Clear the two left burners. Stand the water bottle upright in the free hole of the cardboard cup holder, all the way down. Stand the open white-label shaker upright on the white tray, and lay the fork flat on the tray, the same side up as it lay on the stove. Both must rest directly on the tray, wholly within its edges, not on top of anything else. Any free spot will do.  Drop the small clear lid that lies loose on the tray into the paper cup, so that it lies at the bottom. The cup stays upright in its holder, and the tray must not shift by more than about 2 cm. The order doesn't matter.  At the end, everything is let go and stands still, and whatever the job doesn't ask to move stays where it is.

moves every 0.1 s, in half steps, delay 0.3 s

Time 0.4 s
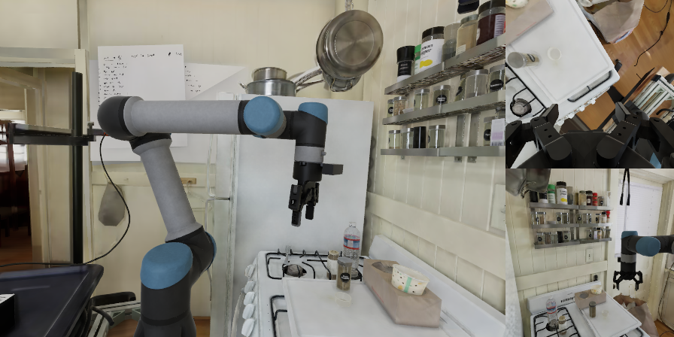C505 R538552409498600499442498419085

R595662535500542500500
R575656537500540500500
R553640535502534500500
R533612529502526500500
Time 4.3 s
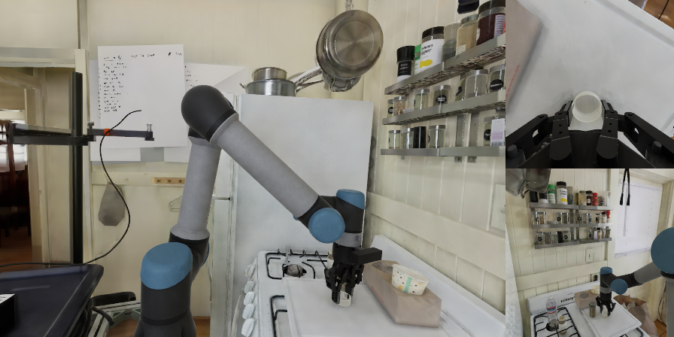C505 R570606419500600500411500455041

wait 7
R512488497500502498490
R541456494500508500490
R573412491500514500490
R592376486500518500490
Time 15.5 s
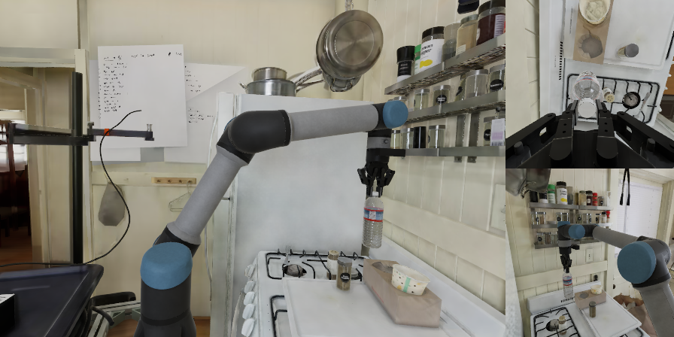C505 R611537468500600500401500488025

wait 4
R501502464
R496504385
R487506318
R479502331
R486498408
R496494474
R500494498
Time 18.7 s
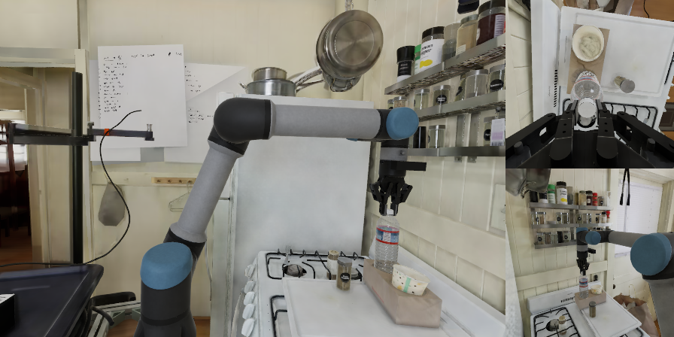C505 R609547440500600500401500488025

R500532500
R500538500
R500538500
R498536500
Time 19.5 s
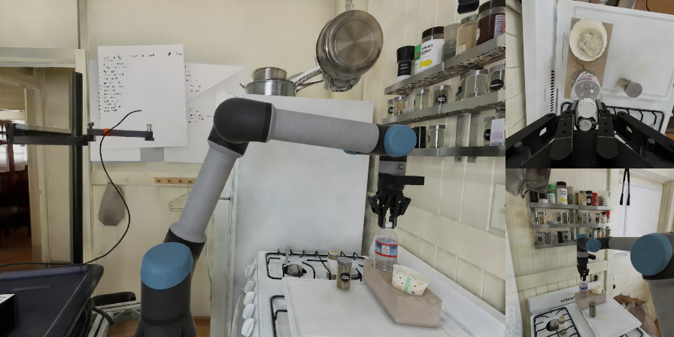C505 R609557440501600500401501488025

R498510500500500502518
R500510500500500502511
R500498500
R500486500
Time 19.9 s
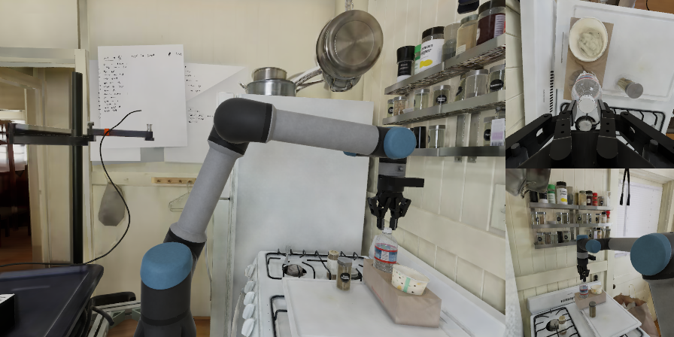C505 R609558440500600500401500488038

R500474500
R500472500
R500470500
R500468500
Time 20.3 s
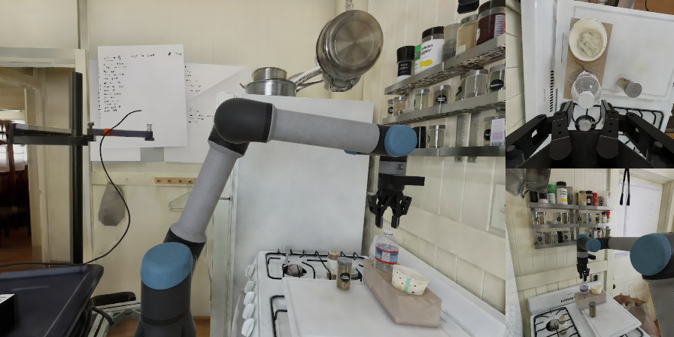C505 R609556440500600500401500488043

R500466500
R500474500
R500486500
R498496500
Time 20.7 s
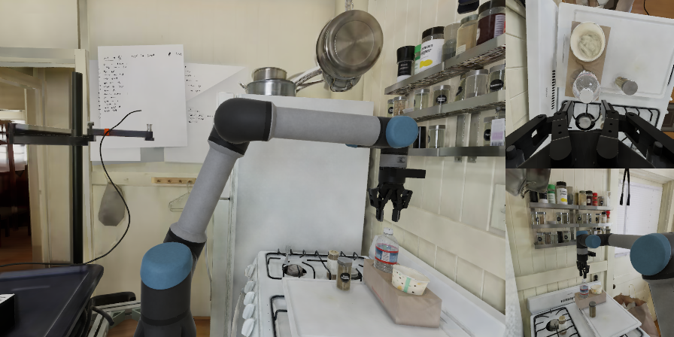C505 R609551440499600500401499488043

hold
hold
hold
hold
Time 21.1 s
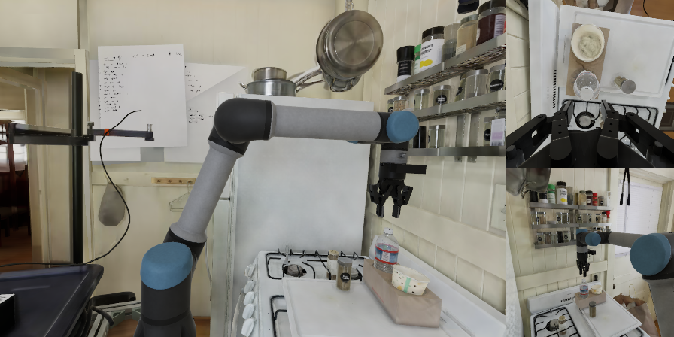C505 R609549440500600500401500488043

R495508512
R482530543500504500500
R462564585500510500500
R434596626500514500500
R404620654500516500500
R372634665500518500500
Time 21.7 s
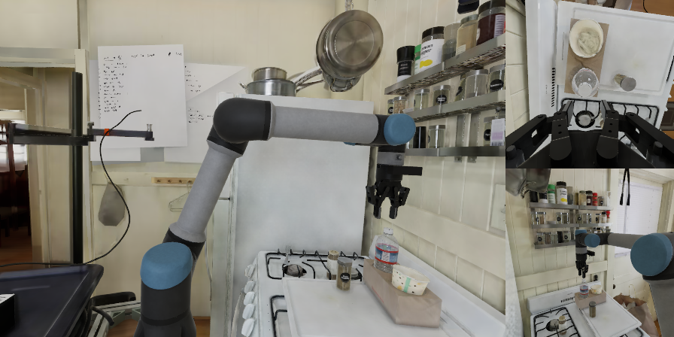C505 R607552444500600500401500490043

R344642662500520500500
R323642650500522500500
R313634629500520500500
R318620602500520500500
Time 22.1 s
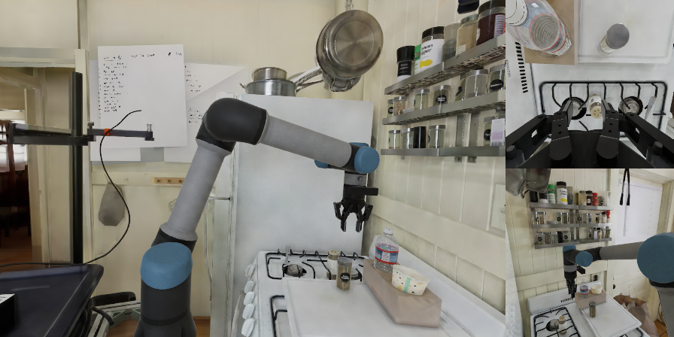C505 R589574471500600500400500501043

R333600573500516500500
R367576548500512500500
R413546526500506500500
R461520510
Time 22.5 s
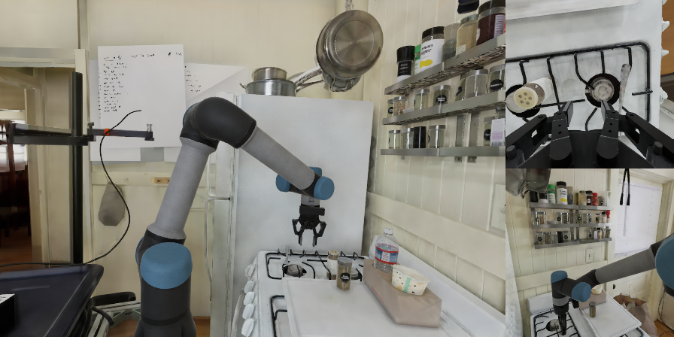C505 R556597493500600500401500514043

R488506503
hold
hold
R496502500
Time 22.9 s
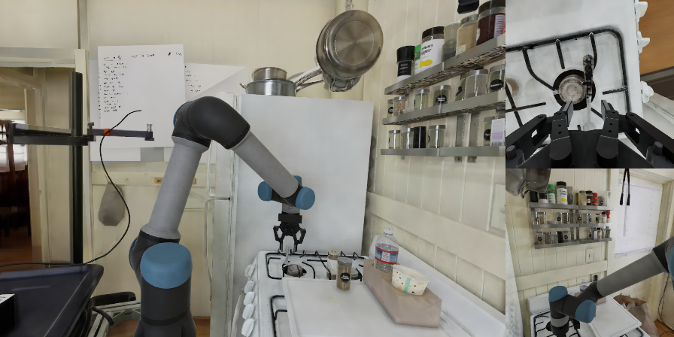C505 R542605498500600500402500518043

R496502500
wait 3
R500512500500500500481
R500520502500500500481
R500526502500500500482
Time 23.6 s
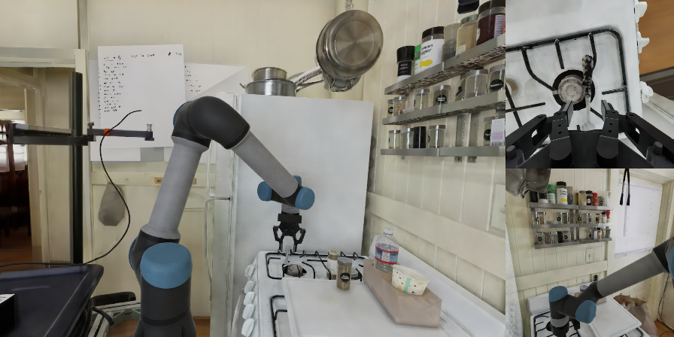C505 R542605498500600500402500518043

R500524500
R500524500
R500520500
R500518500
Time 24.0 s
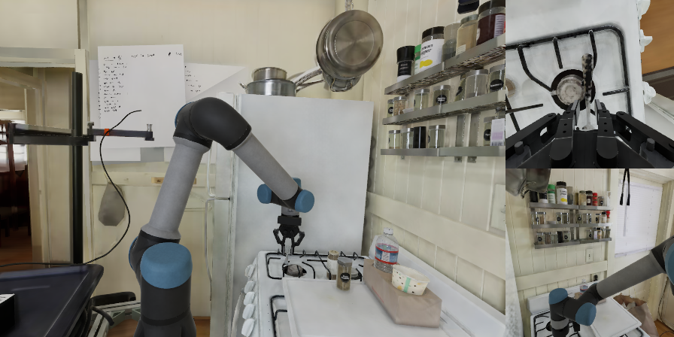C505 R542608498500600500402500518024

R498516498
R498512498500498500491
R500506498500498500491
R500502500500500502489
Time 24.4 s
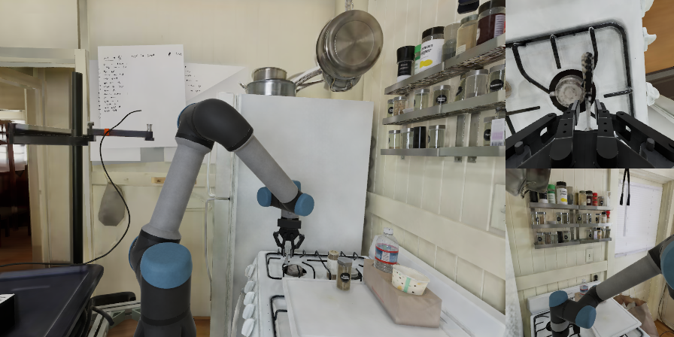C505 R542611498500600500402500518024

hold
R502502500500500500494
R502502498
R502500498500500500488
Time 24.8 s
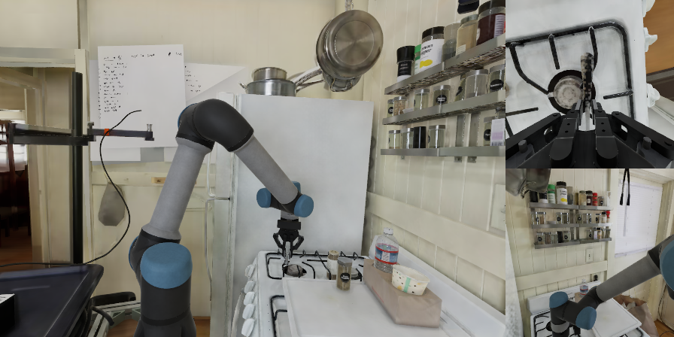C505 R542611498500600500402500517013

R500500498498500502490
R500488498498500502490
R502476500500500500490
R502466500
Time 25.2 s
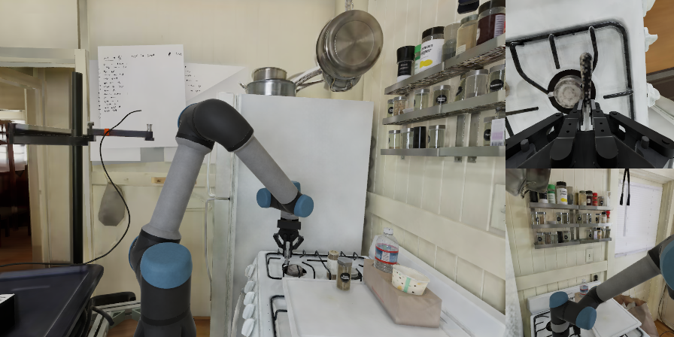C505 R542611498500600500401500517010

R502468500
R502478500
R504488502
R504494502
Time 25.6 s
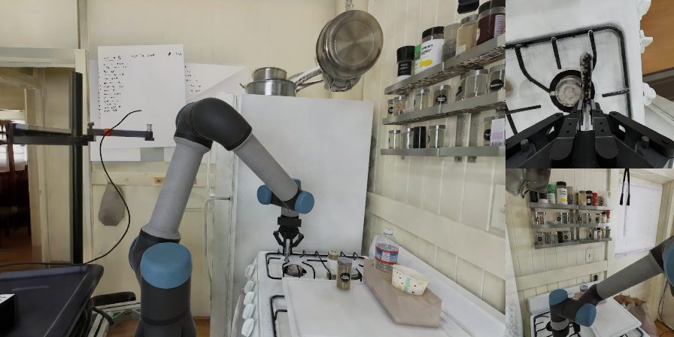C505 R542608498500600500401500517010

R504494502
R502496500
R502496500
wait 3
R510494483500502500490
R532484431500510500490
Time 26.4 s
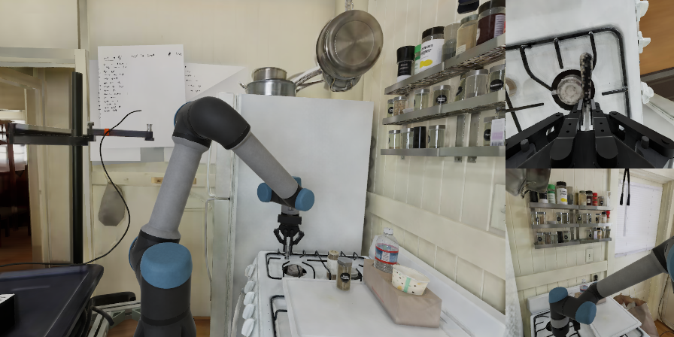C505 R542606498500600500401500517010

R557474359500518500490
R567466293500526500490
R555466254500530500490
R530470240500532500490
R501478251500532500490
